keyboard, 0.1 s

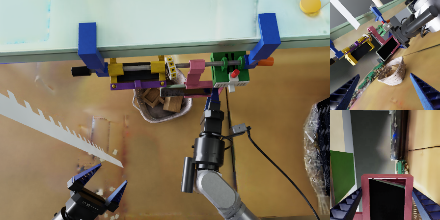R 150 736 246, 19 5 98, 0 100 -5, 94. L -153 731 -14, 69 -15 70, 61 65 -46, 103. Camera 924, 0 97 24, 100 0 0

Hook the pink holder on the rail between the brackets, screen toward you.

R> a1 f1 w5 i1 x41
